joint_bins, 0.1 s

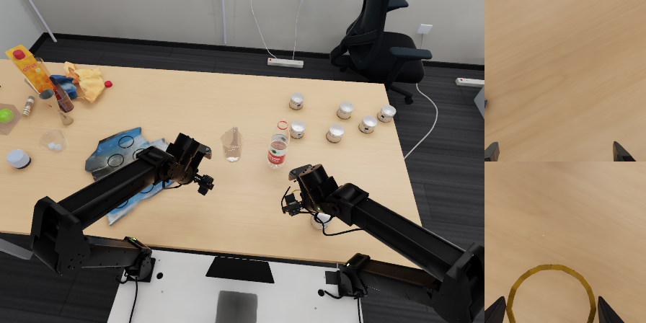R joints 41 61 38 -35 10 12, 222 -160 80, 47 20 -86, 40 -92 0, 58. L joints -28 72 50 -41 -1 0, 263 167 93, 37 -20 -91, -46 -89 1, 72. Camera -158 1 867, 54 3 -84, 6 -100 1

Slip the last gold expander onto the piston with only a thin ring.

127 110 119 123 130 129 131 128 128 128 128 128 128 210
